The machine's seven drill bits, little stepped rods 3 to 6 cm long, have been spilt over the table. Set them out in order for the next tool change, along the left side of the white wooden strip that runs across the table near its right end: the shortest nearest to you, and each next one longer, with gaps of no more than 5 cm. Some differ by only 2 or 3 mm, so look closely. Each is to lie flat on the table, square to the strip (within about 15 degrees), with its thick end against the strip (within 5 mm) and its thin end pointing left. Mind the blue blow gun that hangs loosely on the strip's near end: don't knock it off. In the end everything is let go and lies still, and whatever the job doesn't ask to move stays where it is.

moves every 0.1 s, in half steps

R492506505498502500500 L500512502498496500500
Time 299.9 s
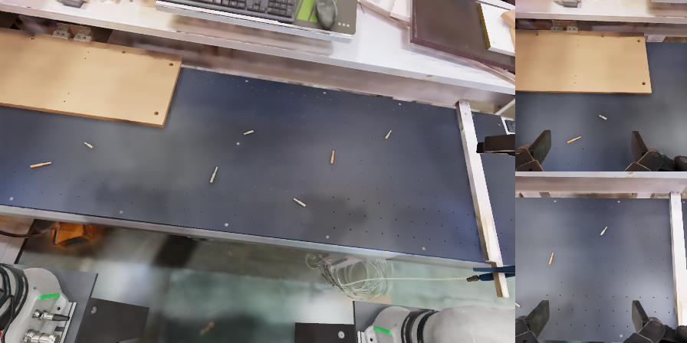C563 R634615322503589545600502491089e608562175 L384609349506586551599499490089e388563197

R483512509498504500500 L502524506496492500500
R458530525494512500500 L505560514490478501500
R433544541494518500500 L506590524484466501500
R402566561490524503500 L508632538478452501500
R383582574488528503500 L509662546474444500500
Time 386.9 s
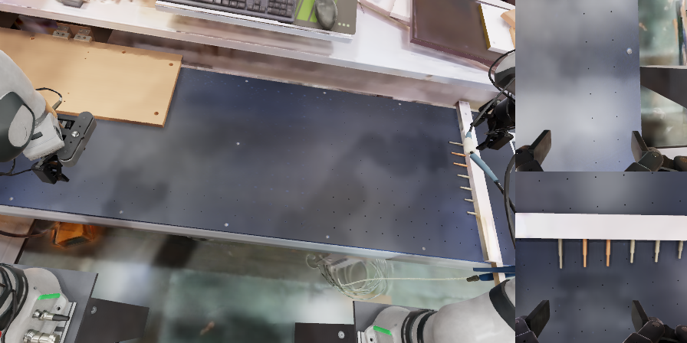C563 R694680374499600500483500401089e628558292 L403679337501600501482501402089e399536247

R466496464
R474496474
R479496481
R479496483
R483500483
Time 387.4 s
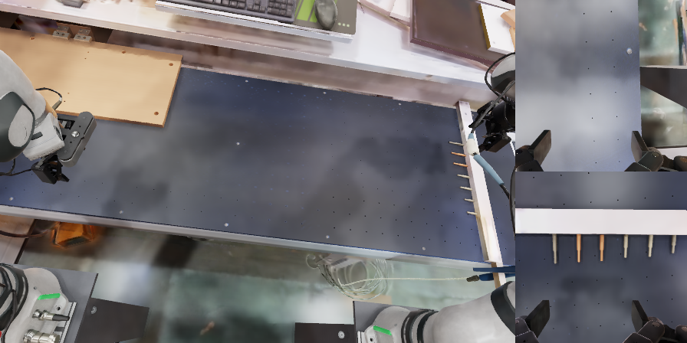C563 R691679372500600500482501402089e627555289 L403679337501600501482501402089e399536247

R491502485
R499504490
R504504496
R504502502
R502502504
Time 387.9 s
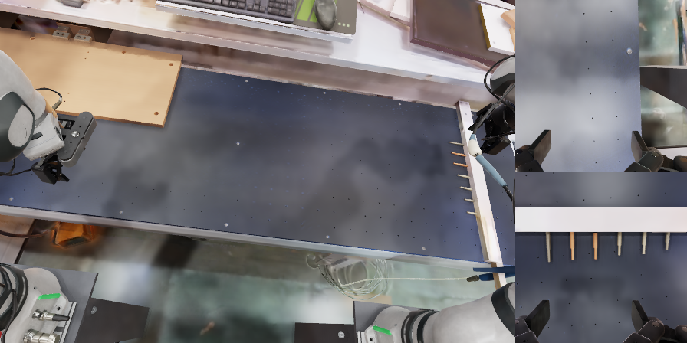C563 R690679370500600500482500402089e626554287 L403679337501600501482501402089e399536247

R502502506
R502502506
R502502506
R502502506
R502502506
R502502506
R502502506
R502502504
R502502504
R502504502
R500504502
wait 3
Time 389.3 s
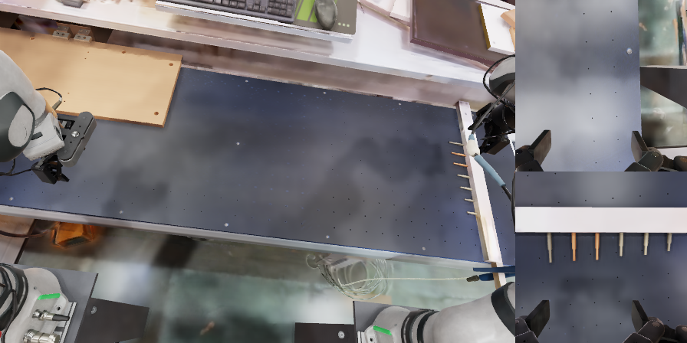C563 R690679370501600500482500402089e626555288 L403679337501600501482501402089e399536247

hold
hold
hold
hold
hold
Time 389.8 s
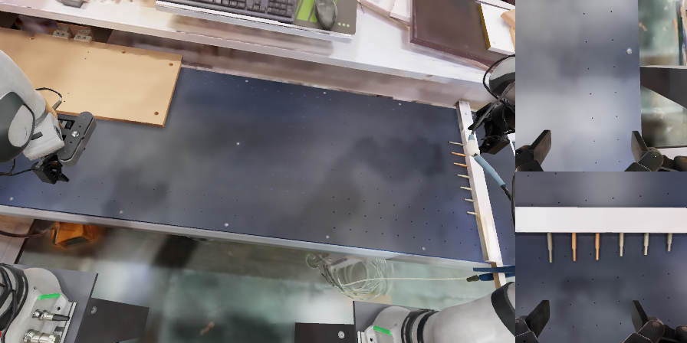C563 R690679370501600500482500402089e626555288 L403679337501600501482501402089e399536247

done
